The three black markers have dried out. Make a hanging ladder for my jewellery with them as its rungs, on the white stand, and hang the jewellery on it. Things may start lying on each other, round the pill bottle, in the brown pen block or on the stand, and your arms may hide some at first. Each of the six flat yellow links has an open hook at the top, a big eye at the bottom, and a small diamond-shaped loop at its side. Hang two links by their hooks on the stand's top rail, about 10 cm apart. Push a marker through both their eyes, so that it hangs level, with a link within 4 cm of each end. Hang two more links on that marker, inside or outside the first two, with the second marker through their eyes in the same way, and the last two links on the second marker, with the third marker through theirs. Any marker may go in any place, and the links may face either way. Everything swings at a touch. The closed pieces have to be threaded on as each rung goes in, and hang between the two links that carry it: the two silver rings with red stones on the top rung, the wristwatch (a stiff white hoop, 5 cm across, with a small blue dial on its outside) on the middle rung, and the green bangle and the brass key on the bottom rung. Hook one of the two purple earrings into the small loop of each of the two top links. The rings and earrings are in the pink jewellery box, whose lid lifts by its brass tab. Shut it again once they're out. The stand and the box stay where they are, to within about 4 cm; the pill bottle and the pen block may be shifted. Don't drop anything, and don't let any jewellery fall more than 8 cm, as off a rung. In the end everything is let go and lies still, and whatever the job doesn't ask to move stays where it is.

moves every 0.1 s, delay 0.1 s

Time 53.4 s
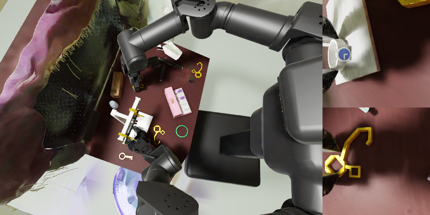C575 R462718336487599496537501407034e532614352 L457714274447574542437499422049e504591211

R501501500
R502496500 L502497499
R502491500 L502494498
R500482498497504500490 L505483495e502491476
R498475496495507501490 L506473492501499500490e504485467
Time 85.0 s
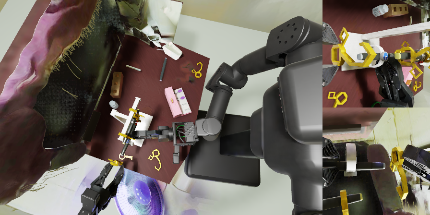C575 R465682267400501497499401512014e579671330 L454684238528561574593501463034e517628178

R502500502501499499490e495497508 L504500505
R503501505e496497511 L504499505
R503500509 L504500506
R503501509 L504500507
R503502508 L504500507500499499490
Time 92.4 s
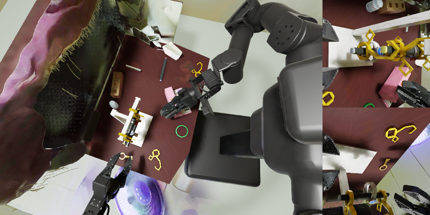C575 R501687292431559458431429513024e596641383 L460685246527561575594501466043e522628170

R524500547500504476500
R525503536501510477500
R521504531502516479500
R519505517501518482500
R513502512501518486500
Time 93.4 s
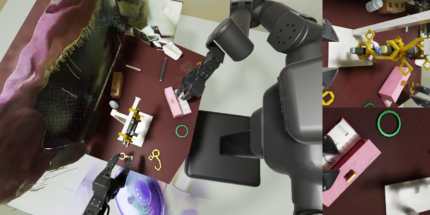C575 R521694315466591476414480547024e590637386 L460685246527561575594501466043e522628170

R501497507502514494500e468484502
R503498508501517492500e471487500
R504499508501520491500e476484501
R507503509501526488500e480482503
R510508512502530486500
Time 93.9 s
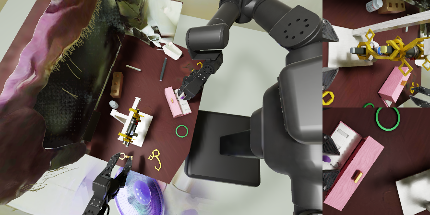C575 R524695316470594483425488565024e580631386 L460685246527561575594501466043e522628170

R512513513502532485500
R514515509501531486500
R512511506500523490500
R510508504500515493500
R505504502500507496500e500494503
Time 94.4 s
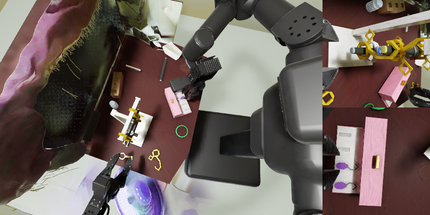C575 R529699320486599495463500593024e578628387 L460685246527561575594501466043e522628170

R503502501e498494502
hold
hold
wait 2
R500504500
R500507500
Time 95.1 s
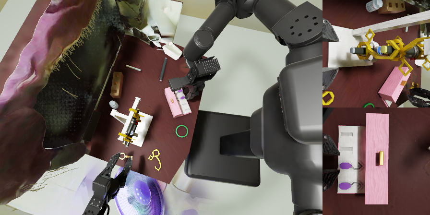C575 R530700320488599496467500594024e578627388 L460685246527561575594501466043e522628170

R501515500
R501521499
R502523499
R502522499e499503498
R502519499e498502499
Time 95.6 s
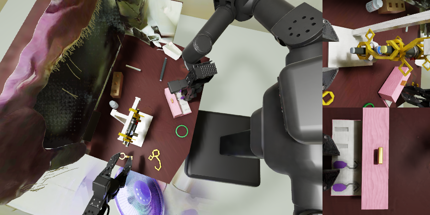C575 R529708320488599495467500594024e578630387 L460685246527561575594501466043e522628170

R501514500
R500509499
R501507499
R501504499500500500476
R502502499500500500476
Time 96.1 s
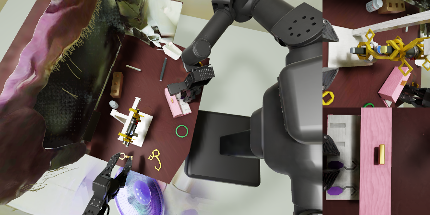C575 R529714321488599496467500594020e578631386 L460685246527561575594501466043e522628170

R502501499500500500484
R502501499500499499488
R501501499500499499488
R501501500500500500488
hold
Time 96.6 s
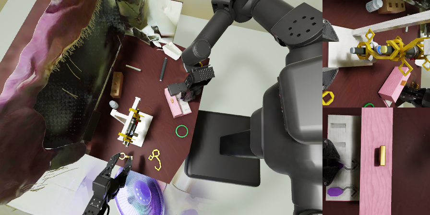C575 R529714320488599496466500594013e578631386 L460685246527561575594501466043e522628170

hold
hold
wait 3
R502496500
R503492500
R503481502
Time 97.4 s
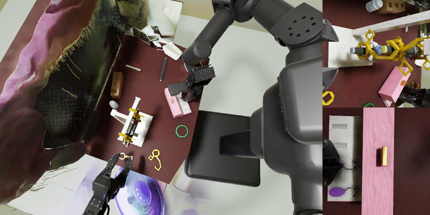C575 R530713320489599495467501594013e578630386 L460685246527561575594501466043e522628170

R503472503
R496467502500502506490
R491467499501503510490
R483469494501505517490
R475470489501506523490
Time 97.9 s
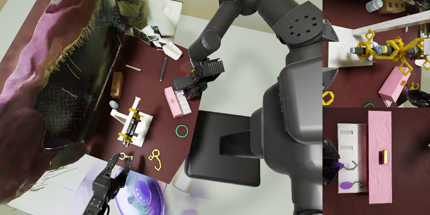C575 R530700320479598497470497595013e581626389 L460685246527561575594501466043e522628170

R471470483500508527490
R469469478499508530490
R469471469498508531490
R470474463497507531490
R471479455495506529490
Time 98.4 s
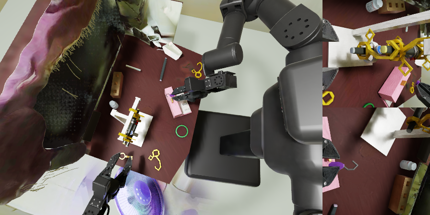C575 R511684312431572505491485598013e584634385 L460685246527561575594501466043e522628170

R471483454495505528490
R470488452495504527490
R471491450495503525490
R472494450495502523490e507545444
R472494452495502521490e510539442
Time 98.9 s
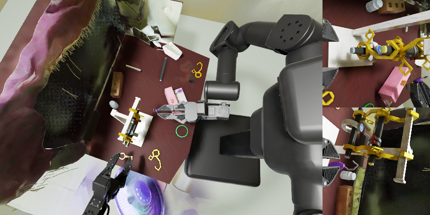C575 R492672286403523507505493600013e581659361 L460685246527561575594501466043e522628170

R474498456495503519490
R471495454496502521490
R472497461497500518490e491514450
R472496470498500514490e491509457
R475500490499502507490
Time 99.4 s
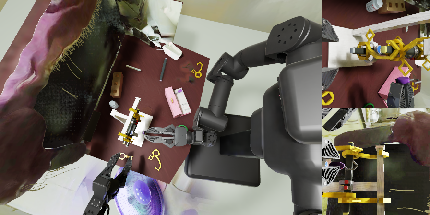C575 R479670266401491508508503600013e580670339 L460685246527561575594501466043e522628170

R477499500500501503490
R482497506
R487496504
R493496502
R496496501
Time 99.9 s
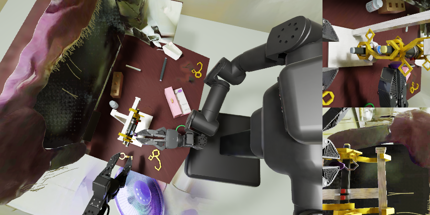C575 R473671266401489509509503600013e577670334 L460685246527561575594501466043e522628170

R498497501
R498497501
R498497501
R498497501
R498497501
R498498500
R498499500
hold
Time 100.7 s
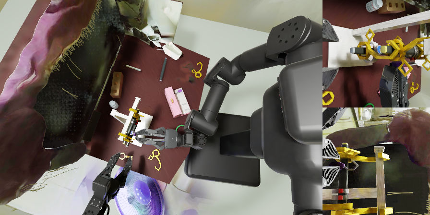C575 R472670267401488509509503600013e577670333 L460685246527561575594501466043e522628170

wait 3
R500499499
R500500498
R500500496
R499501495
R499501494
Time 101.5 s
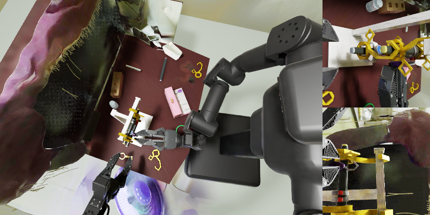C575 R472670266401488509509503600013e576670332 L460685246527561575594501466043e522628170

R500501494
R500501494
R500501494
R501502495
R501503495
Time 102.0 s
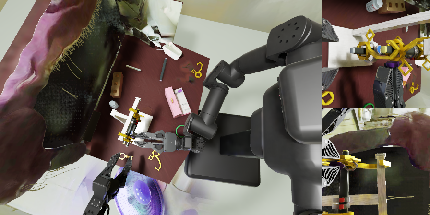C575 R471671263401488509509503600013e575670330 L460685246527561575594501466043e522628170

R501504496
R501504496
R501504498
R501504498
R501503499e496498500
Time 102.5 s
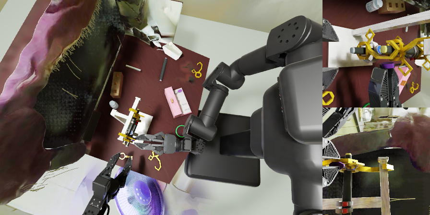C575 R471672262401488509509503600013e575670328 L460685246527561575594501466043e522628170

R501502499e495498501
hold
hold
hold
R501501501
hold
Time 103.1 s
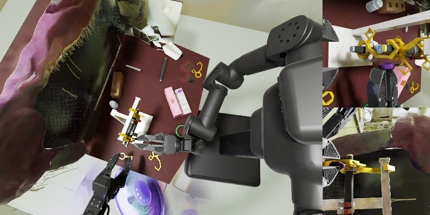C575 R471673261401488509509503600013e574670328 L460685246527561575594501466043e522628170

hold
hold
R501500500500500500514
R501500500500500500510
R500500500500500500508
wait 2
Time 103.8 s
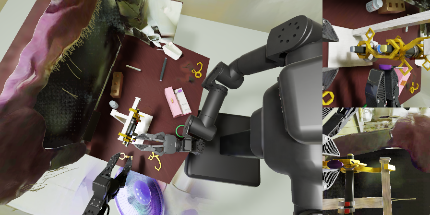C575 R471673261401488509509503600021e574670328 L460685246527561575594501466043e522628170

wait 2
R502500499
R504500498
R514500494
R522500491
R529501493501496496500
R532501498501493494500
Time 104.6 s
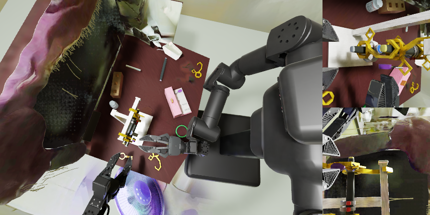C575 R477672259401489509508502600021e577670331 L460685246527561575594501466043e522628170

R529502513503486488500
R526504524505479482500e523482575
R525500539509475480500e521463593
R526500546511473478500
R527499553515475477500
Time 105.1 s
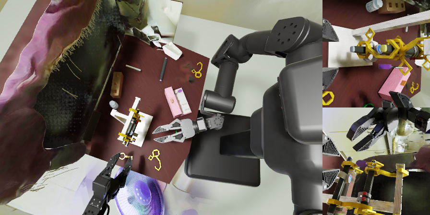C575 R492677268405521475473495596021e585660361 L460685246527561575594501466043e522628170

R527498558519477477500
R527502559520482477500
R524505563522489478500
R524511559520497477500
R521513557519504477500
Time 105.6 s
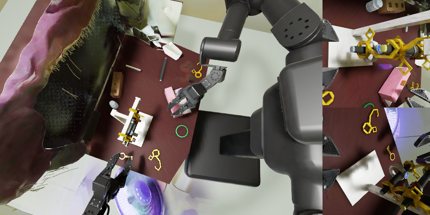C575 R510685297440571464440489579021e586626390 L460685246527561575594501466043e522628170

R520518554515510477500e485499497
R518519549512514477500e488505495
R521524545507518476500
R521526542504520476500
R516521534503517482500
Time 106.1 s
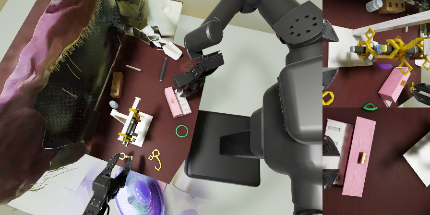C575 R523695322475596491455496589021e581623390 L460685246527561575594501466043e522628170

R510515523502512488500
R505507511500505494500
R500502505
hold
hold
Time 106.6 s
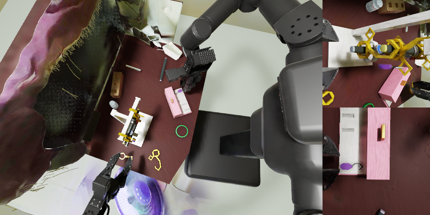C575 R527700330489599495467501594021e581622390 L460685246527561575594501466043e522628170

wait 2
R500503500
R500507500
R500515500500501500500
R500521499
R501523499500501499500
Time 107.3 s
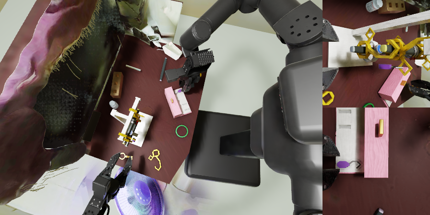C575 R526704331487599496468500595021e581623390 L460685246527561575594501466043e522628170

R502523499
R502519498
R503516498
R502511498
R502507498
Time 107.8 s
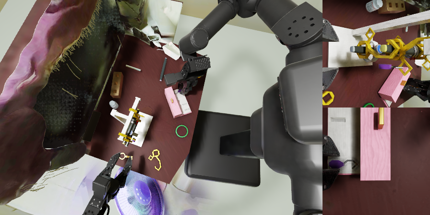C575 R525713331488599496468500595021e581627389 L460685246527561575594501466043e522628170

R502504498500501500478
R502503499500501500478
R503502499500500499486
R503501500500499499488
R502501500500499499488
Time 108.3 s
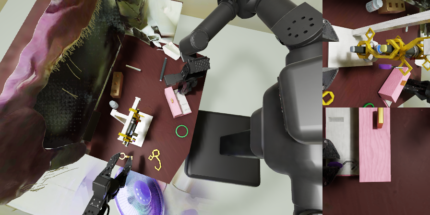C575 R525714330488599496469500595013e581628388 L460685246527561575594501466043e522628170

R502502500500500500488
R501502500
R502502500
R502501500
R502501500
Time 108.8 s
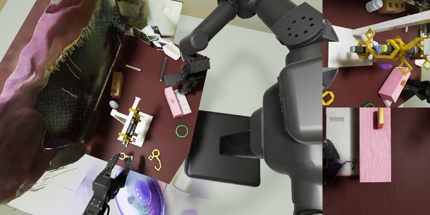C575 R525714330488599496469500595013e581627388 L460685246527561575594501466043e522628170

R502502500
R502502500
R502501500
R502501500
R502501500
R502502500
R502502500
R502501500
R502501500
R502501500
R502501500
R503497500
R504493501
R505482501
R504473502
R498469499501497504490
R494469495502495508490
